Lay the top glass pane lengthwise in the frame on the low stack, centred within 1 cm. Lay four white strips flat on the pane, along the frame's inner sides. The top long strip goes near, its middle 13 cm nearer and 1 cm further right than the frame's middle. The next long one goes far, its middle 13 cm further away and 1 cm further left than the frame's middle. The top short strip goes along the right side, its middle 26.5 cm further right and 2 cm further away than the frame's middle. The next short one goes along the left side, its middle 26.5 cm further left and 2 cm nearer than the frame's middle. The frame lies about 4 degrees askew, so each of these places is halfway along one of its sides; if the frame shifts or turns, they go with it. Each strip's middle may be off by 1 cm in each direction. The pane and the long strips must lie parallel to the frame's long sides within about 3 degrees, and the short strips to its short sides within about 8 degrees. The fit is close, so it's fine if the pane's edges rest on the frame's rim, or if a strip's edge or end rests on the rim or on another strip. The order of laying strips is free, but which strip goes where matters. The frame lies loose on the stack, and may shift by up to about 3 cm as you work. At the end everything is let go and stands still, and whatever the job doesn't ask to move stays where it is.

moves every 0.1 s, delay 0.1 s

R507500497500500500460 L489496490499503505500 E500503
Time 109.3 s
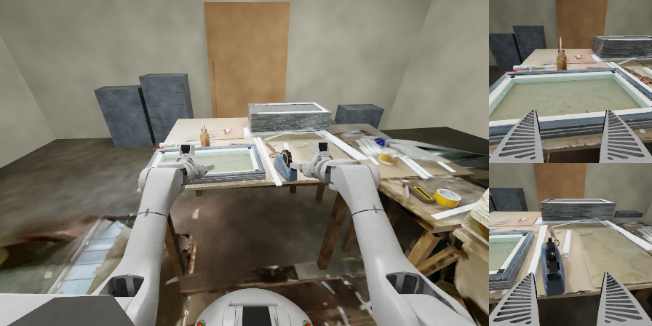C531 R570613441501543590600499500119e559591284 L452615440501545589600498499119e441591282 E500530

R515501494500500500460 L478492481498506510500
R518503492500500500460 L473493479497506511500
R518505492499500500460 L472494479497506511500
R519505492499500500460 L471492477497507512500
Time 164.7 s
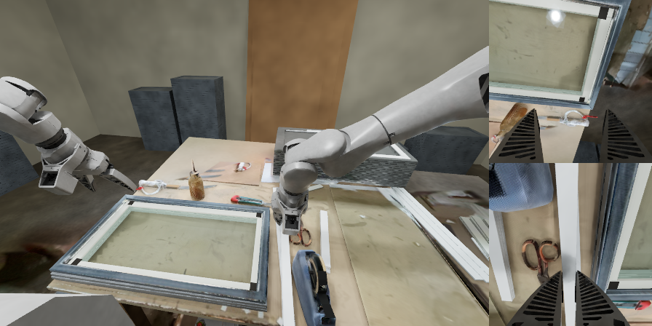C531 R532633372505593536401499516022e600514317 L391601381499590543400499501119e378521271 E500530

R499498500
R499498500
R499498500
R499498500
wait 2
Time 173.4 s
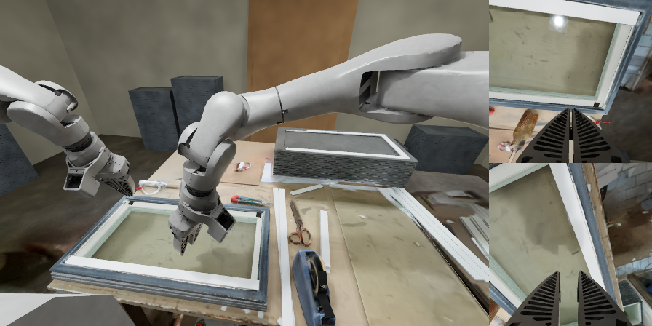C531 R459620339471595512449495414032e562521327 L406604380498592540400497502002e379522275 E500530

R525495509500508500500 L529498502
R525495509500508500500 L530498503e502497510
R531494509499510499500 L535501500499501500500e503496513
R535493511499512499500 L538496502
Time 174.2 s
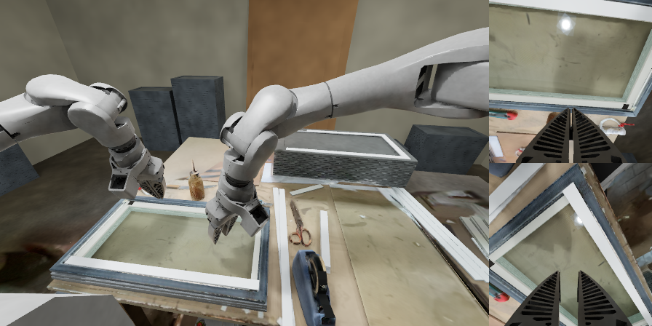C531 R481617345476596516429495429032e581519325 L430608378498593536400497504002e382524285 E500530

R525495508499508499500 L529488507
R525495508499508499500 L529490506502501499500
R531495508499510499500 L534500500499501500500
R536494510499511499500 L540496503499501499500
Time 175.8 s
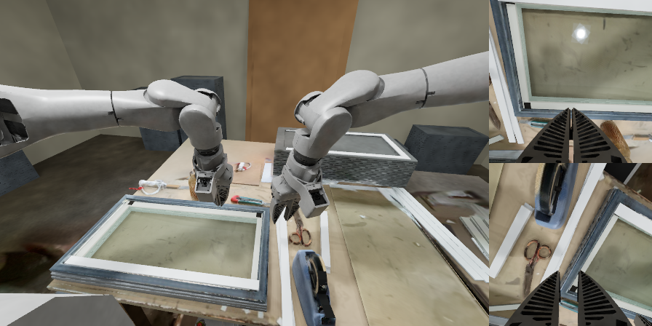C531 R526612356489597520404495472032e610514309 L479612375499595530400497508002e405509315 E500530

R525496506499507500500 L531497501
R526498505499507500500e511493488 L529501499498501499500
R531499505499508499500e512492485 L534503498e532484514
R534494510500510499500 L540504497498500500500e539481515
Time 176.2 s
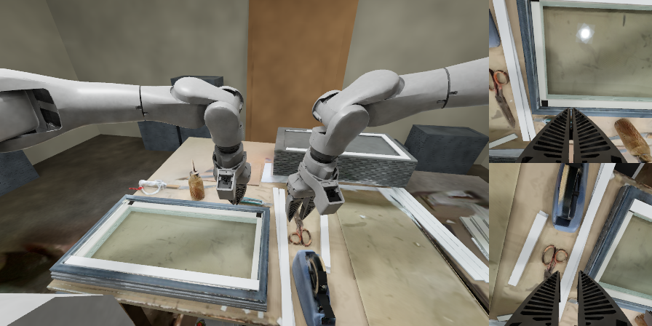C531 R537613358492598519402495483032e615514303 L491613375500596528401497510002e415506321 E500530

R524495508500507500500 L531495503
R526498506500507500500 L530499501500501499500
R533500505499508500500 L534504498499501499500e534489508
R538499507499509499500 L540506496498501500500e542486508
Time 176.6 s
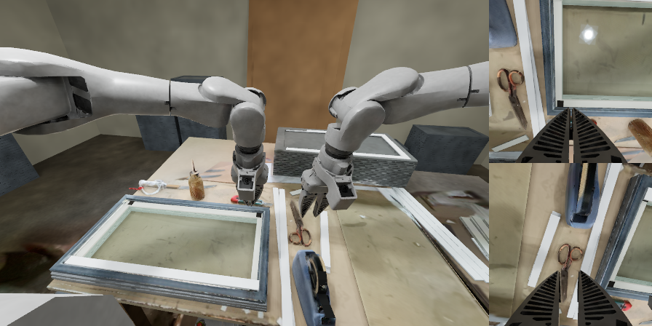C531 R548612360495598519400496494032e619513298 L503614374500596527401497510002e427502325 E500530

R525498505499506499500e506494490 L528499501
R524499504499506500500e506494490 L524503499499501499500
R529496508500508500500 L525509498e529492502
R536498508500509499500 L530512496e537491501
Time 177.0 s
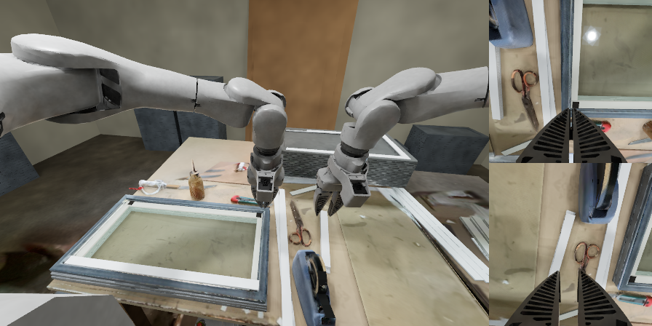C531 R560613363498598518400497505032e623513294 L514616374500597525401497511002e439499327 E500530

R524499503499506500500 L522502501
R524499503499506500500 L518506500499501500500
R531499504499508500500 L518513499e526499499
R537500506499509499500 L521518495e530500499
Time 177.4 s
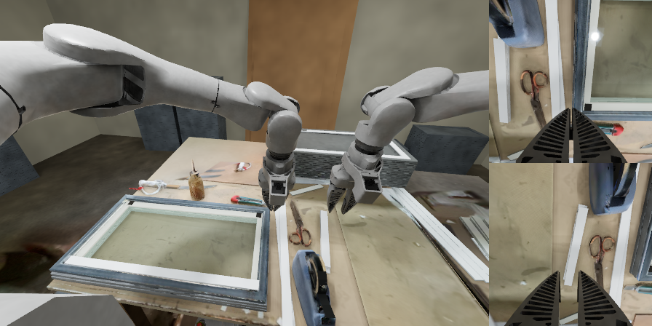C531 R571613365500598517401497515032e625514290 L521620374500597524401497512002e450497327 E500530

R524499503499506500500e502493494 L516508499
R523499503499506500500e502492495 L512511499
R526494509500506500500 L510517499499500499500
R527497506500507500500 L509519498e516506499
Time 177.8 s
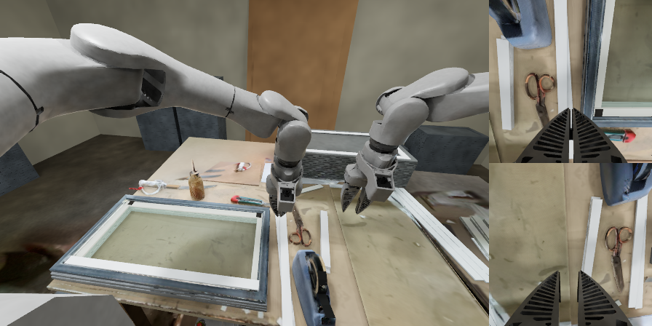C531 R583614367503599516403498526032e626513287 L527625373500597524401497513002e457498327 E500530

R522499503499506500500 L507516497e516503498
R514499501499503500500 L507506499
R505499500 L507507500499500500500
R500499498e499490500 L506511499
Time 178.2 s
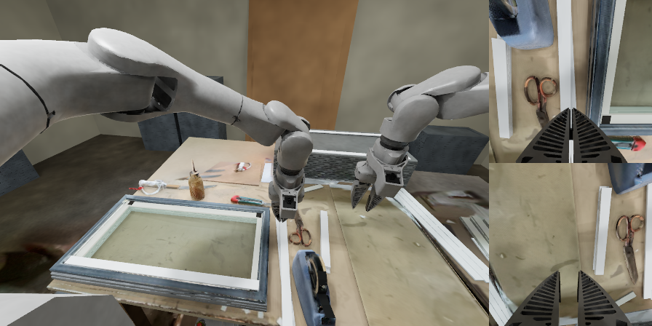C531 R591614369504599515405499532032e627513286 L529630373500597523401497513002e462500326 E500530

R499499498e499488500 L506513496
R498493504 L505511496
R498495503 L504509498
R498498501 L503508499
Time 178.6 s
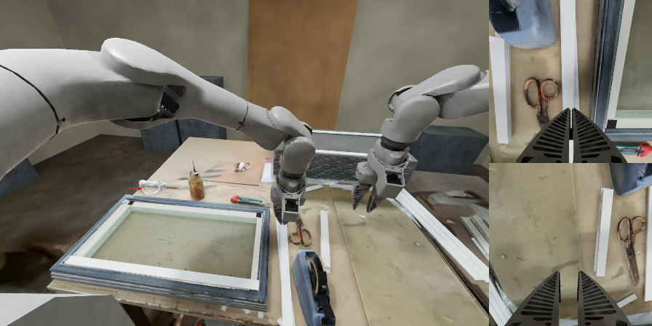C531 R591614368504599515405499531032e627511286 L530633373500598522401497513002e465503326 E500530

L504507499
L504507498e507501498
Re499492500 L504507498
Re499492500 L504502500
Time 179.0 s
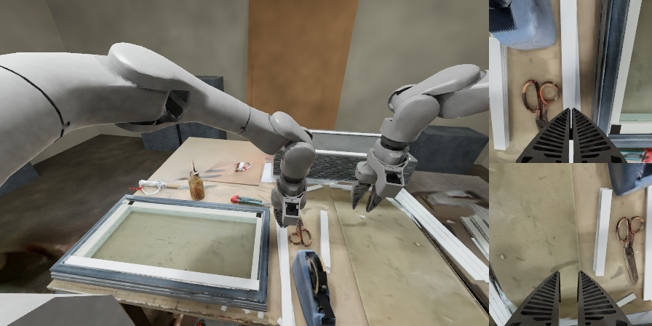C531 R590614368504599514405499532032e626511286 L531636372500598522401497514002e466504326 E500530

R500496503 L502500500
L502501500
L502501499
L502501499
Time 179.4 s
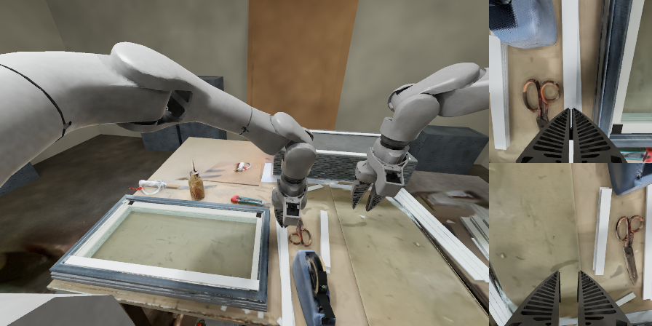C531 R590613368504599515405499532032e626509286 L531637373500597522401497513002e467504326 E500530

L501501498
L501501498
hold
hold
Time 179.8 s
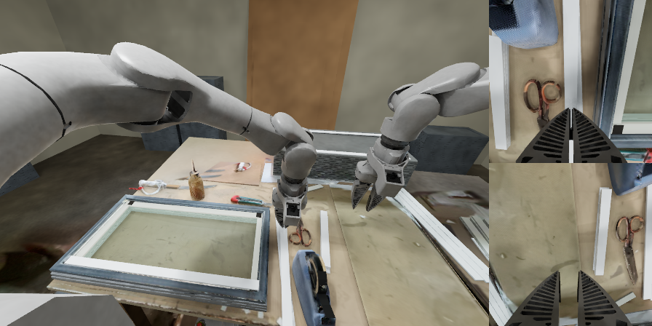C531 R591613368504599515405499532032e626509286 L531637373500598522401497513002e467504326 E500530

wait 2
L498503500
L497506501
L496507501
L497505502
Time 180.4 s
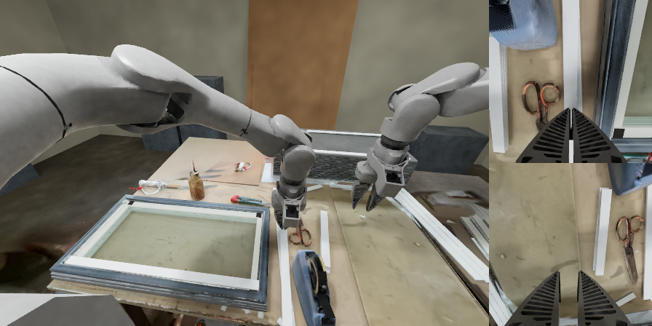C531 R591613368504599515405499532032e626509286 L531638372500598521401498513002e467505326 E500530

L497505503
L498503502
L498502502
L499502502
